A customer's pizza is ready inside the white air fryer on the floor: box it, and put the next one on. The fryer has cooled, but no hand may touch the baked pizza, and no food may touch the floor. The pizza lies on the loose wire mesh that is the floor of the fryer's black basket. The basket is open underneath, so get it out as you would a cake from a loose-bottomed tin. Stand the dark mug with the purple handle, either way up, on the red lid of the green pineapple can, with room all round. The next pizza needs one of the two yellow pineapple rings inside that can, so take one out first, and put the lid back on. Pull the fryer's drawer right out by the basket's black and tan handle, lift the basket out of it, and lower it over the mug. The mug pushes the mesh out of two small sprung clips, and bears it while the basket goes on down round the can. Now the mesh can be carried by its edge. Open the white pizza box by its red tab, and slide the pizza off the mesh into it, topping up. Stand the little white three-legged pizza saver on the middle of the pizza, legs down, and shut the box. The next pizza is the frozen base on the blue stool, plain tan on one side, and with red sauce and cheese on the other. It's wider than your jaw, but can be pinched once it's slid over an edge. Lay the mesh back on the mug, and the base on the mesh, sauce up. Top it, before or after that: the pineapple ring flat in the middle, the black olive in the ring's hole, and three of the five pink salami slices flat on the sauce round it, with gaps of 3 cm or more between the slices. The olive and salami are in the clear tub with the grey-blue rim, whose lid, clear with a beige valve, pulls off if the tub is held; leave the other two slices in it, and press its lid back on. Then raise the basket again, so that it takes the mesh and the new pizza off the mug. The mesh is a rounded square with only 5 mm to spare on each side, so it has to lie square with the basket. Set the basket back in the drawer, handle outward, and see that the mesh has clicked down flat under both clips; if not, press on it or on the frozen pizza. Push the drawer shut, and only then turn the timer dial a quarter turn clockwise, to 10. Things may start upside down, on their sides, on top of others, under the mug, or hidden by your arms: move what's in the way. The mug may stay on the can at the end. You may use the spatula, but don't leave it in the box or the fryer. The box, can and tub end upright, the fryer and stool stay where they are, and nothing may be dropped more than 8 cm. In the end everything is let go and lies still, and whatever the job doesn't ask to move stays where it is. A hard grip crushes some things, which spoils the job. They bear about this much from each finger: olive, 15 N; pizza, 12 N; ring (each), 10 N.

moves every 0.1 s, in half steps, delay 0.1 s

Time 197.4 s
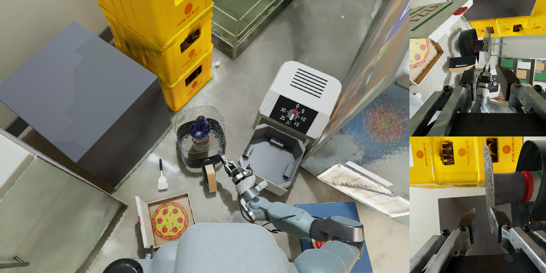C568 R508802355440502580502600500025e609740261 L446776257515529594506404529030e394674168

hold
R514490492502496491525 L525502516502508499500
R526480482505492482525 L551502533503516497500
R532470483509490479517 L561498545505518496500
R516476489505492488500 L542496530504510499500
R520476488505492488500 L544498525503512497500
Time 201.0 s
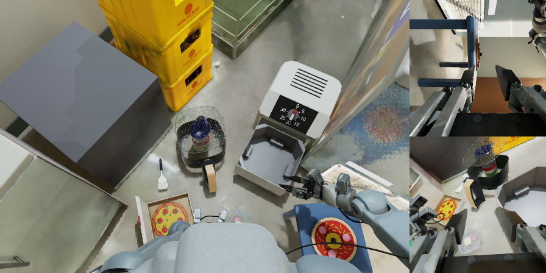C568 R571769315433564537566530569050e642664222 L550791273600501507500400503030e407751219

R537506483501492489500e495480497 L542514488502508499500e516516548
R546512470503484487500e496478499 L557520480502512501500
R561516466502482485500 L570516476501514498500
R542510480499490490500 L546512485501510498500
R542510480501490489500 L544516486500508500500e526514547
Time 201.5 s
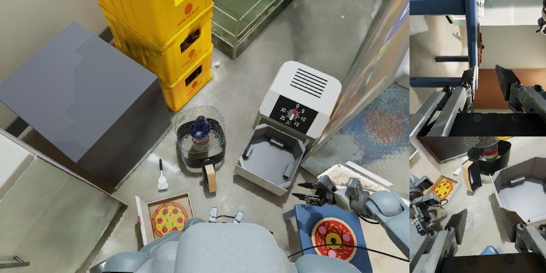C568 R582771309436571530560522577050e641659219 L564794269600499497499400502030e417757229

R549514467503484487500 L557518482502512499500e537516556
R562518464502484485500 L570516476504516499500
R542512478500488492500 L546514485502510499500
R542510478499488490500 L515508494
R552514471503484487500 L501506498e492496529
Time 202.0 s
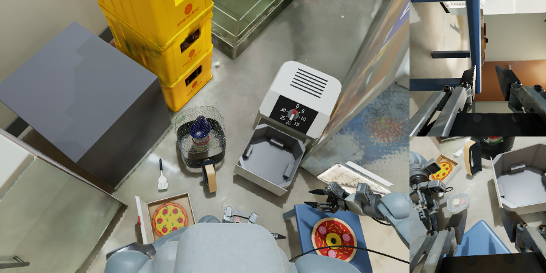C568 R593775301440577523551515584050e640657218 L576797265599498489498400501030e425760238

R562516464502482485500 Le487494535
R541512476499490490500 L499504496
R540510478502490491500
R551514467503484487500
R564518461500482484500 Le492496523
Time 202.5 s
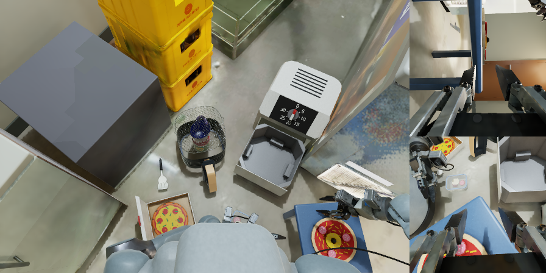C568 R605778294447583516540508591050e639655217 L576798265599498488498400501030e424759242

R539512475499490490500 Le491494527
R538510479502490491500e497486505
R551516467501484487500
R564518461500482484500
R540510478502490491500
